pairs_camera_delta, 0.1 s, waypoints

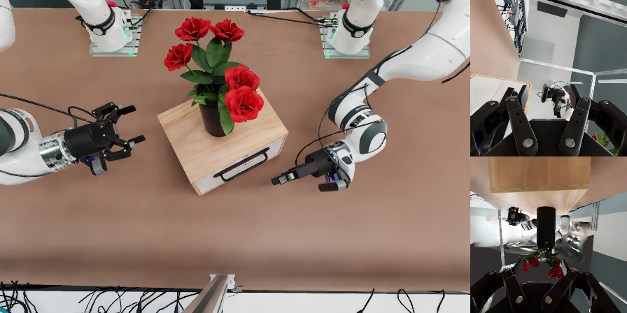R -242 -88 711, 93 -35 12, -37 -88 31, 89. L 123 71 810, -91 36 -20, 15 -16 -98, 65. Camera 1022, -1 -33 -94

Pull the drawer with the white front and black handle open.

R: position x=+0 y=+0 z=+0 rotation rx=+0.1 ry=-0.1 rz=-0.3 | L: position x=-8 y=+8 z=+34 rotation rx=-8.2 ry=+7.2 rz=+3.8 grip=-8
